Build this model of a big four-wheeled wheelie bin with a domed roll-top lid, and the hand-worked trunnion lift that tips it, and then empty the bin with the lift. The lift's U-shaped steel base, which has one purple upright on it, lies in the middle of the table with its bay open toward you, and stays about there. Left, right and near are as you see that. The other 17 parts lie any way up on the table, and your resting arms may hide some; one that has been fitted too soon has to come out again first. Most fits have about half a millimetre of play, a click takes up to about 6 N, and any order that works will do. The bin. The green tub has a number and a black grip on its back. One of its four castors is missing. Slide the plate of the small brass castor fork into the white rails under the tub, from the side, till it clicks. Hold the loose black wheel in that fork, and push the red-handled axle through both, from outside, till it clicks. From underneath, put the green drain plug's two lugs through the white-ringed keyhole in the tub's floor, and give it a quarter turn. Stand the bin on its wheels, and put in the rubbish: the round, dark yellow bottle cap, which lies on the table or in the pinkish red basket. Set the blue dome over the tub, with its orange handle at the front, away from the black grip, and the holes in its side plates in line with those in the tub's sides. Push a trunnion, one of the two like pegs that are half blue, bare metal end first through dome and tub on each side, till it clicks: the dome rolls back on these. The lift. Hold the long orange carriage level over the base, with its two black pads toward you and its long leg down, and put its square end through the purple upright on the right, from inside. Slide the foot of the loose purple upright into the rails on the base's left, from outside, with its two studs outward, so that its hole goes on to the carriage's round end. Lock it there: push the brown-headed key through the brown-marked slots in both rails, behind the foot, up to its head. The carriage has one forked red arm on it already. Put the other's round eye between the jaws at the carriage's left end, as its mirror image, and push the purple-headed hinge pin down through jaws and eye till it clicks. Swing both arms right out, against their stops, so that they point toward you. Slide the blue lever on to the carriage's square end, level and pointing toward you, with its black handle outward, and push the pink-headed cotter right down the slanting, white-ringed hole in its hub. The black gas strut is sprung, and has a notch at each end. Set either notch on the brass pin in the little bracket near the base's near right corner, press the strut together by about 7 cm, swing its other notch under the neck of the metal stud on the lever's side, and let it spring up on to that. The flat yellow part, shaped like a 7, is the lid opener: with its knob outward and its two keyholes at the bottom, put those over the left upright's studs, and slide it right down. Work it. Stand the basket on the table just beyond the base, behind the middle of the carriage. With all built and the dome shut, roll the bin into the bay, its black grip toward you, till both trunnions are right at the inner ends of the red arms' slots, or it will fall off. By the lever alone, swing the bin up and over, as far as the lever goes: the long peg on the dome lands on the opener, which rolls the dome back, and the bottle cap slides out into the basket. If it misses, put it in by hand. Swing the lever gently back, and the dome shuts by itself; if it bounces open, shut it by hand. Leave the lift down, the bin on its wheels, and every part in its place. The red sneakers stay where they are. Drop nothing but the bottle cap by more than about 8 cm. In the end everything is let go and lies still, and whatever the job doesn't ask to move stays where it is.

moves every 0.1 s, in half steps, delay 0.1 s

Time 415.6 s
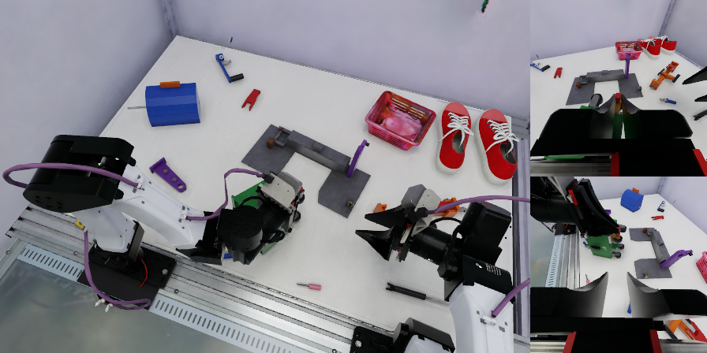C559 R549661321420517557558498581038 L521662343563502578578500437012

hold
hold
hold
hold
hold
hold
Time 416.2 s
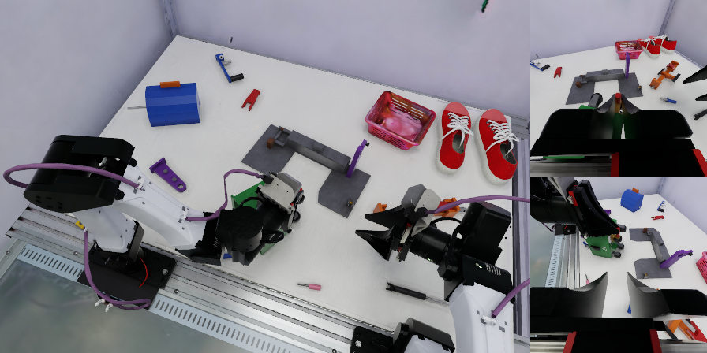C559 R549661321420517557558498581038 L520662343563502578578500437012

hold
L498512501500500506490
L498526501503500514490
L494538500503500520490
L490550502504500526490
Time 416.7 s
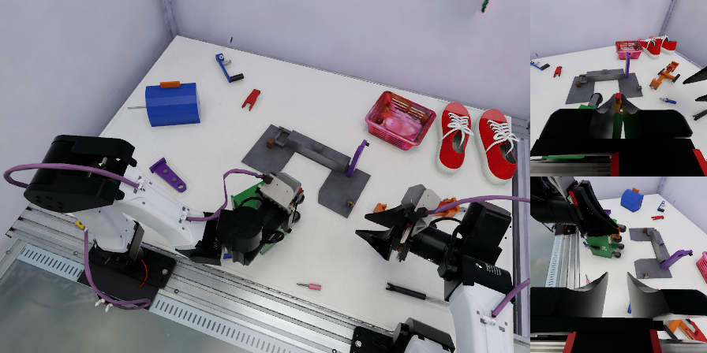C559 R549661321420517557558498581038 L520663343562502578578499438012

L485560501504502533490
L481572501506502538490
L475584503507502547490
L471596502507502553490
L471594502511502551490
L471592502514502548490
L469592503511502547490
L469594503507502547490
L469594503504504550490
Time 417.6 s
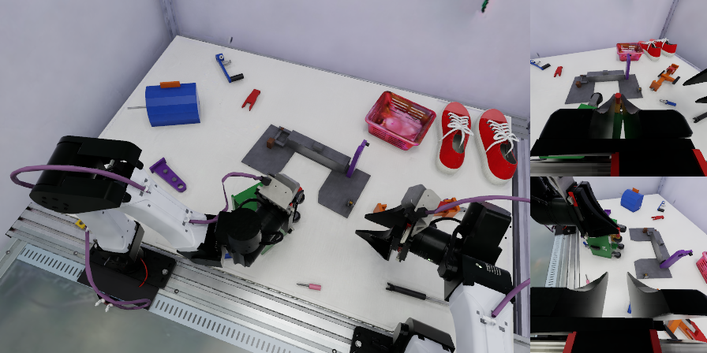C559 R549661321420517557558498581038 L520662343561500579579498439012

L470596505501504553490
L472598504500504558490
L474598504501506559490
L475596501504506561490
L475596501508506559490
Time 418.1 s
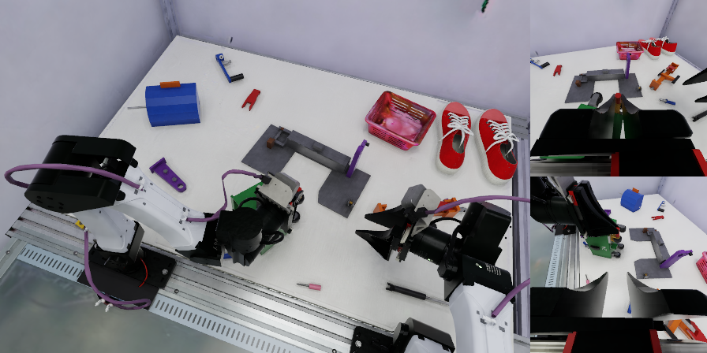C559 R549661321420517557558498581038 L520663343561502579579498439012

L474594499511506558490
L475592501514506554490
L473592502515504550490
L471592502516504547490
L471592502510504550490
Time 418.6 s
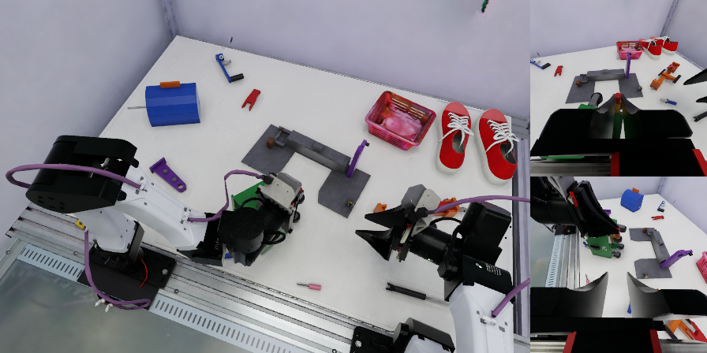C559 R549661321420517557558498581038 L520663343561501579579499439012

L471594502505504552490
L471594502505504554490
L471594502506504555490
L480576503506504543490
L488556502504504533490
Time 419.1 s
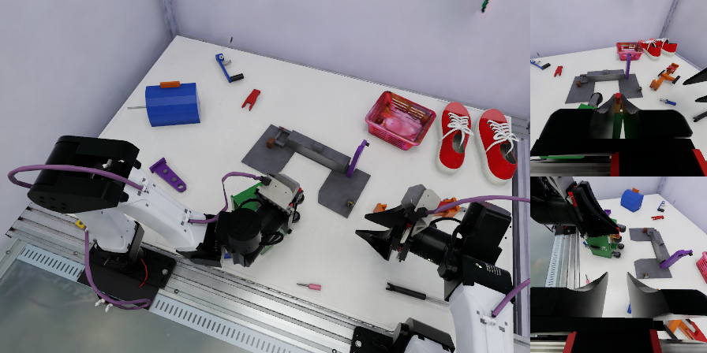C559 R549661321420517557558499581038 L520662343561501579579498439012

L494536502502504523490
L501516502501504513490
L504506500501504508490
L506496500499504503490
L508498499
L506498500
L506498500
L507498497500504504490
L506498500500504504490
L507498497500504504490
L506498500
L506498500
L506498500
L506498500
L506498500
L506498500
L506498500
L507498497
L507498497
L507498497
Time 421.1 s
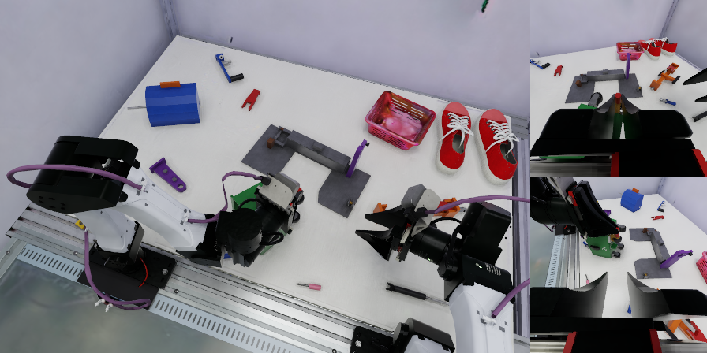C559 R549661321420517557558499581038 L520663343561501579579498439012

L506498500
L508498499
L506498498
L506498498
L506498498
L506498498
L506498498
L506498498
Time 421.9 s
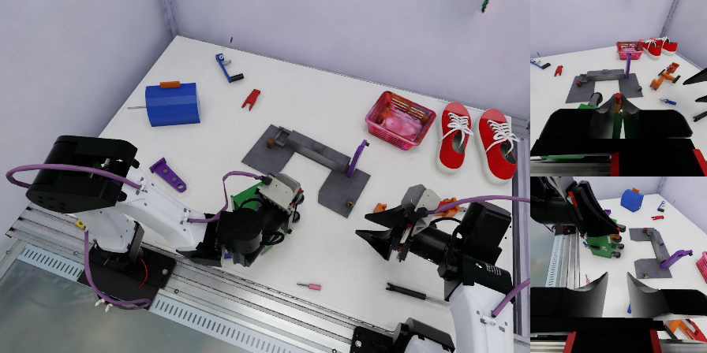C559 R549661321420517557558499581038 L520663343561501579579499439012

L506498498
L506498498
L506498498
L504498499
L504498499
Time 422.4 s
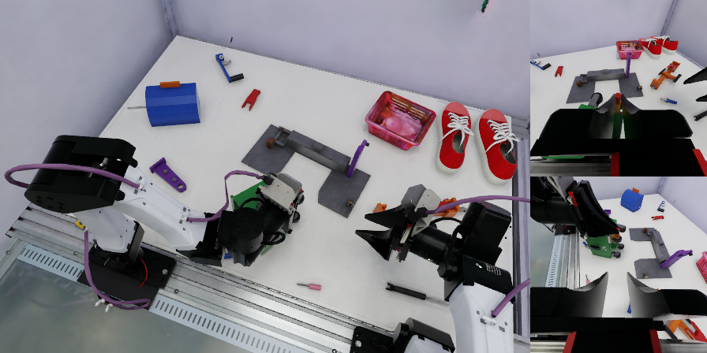C559 R549661321420517557558499581038 L520663343561502579579500439012

L504498499500502500514
L504500499500502500510
L504500499499502498509
L504490499500502494500
L504486500498500490500
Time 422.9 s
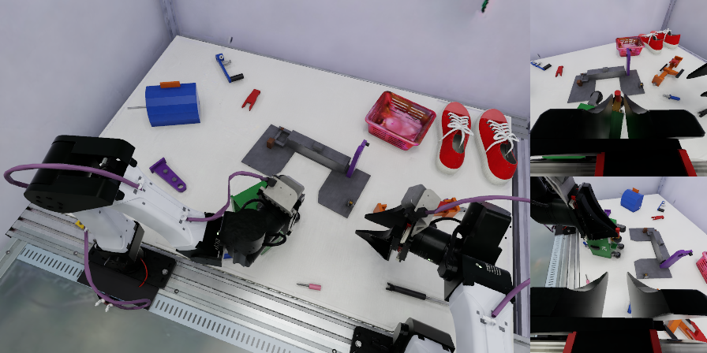C559 R549661321420517557558499581038 L520664343562505578578504437021

L504484500500500489500
L504484500500500489500
L504484500500500489500
L504484500499500487500
L504484500499500487500
L503484501498498490500
L503486501498498490500
L501486502498498490500
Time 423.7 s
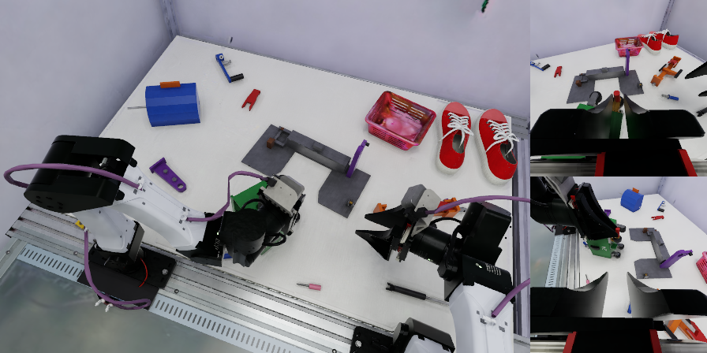C559 R549661321420517557558499581038 L520664343563504578578503437021

L503486501498498490500
L503486501498498490500
L503486501498498490500
L503486501498498490500
L503486501498498490500
L503486501498498490500
L503486501499500492500
L503490501500500494500
L501492502
L501492502
L501494502
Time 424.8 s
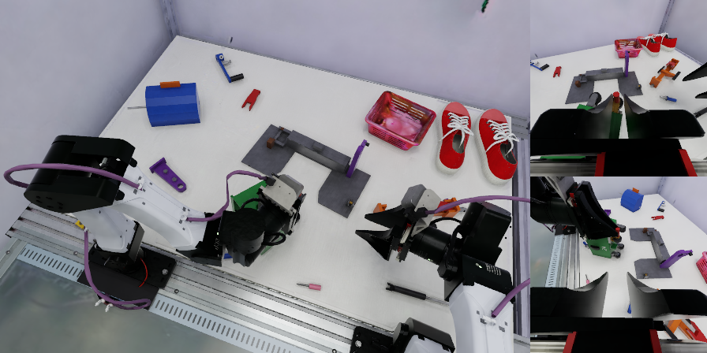C559 R549661321420517557558499581038 L521663343563503578578501437021

L501494502
L501494502
L501494502
L499496503
L501494502
L499496503
L499496503
hold
L493484492
L485472482
L472456459498500501511
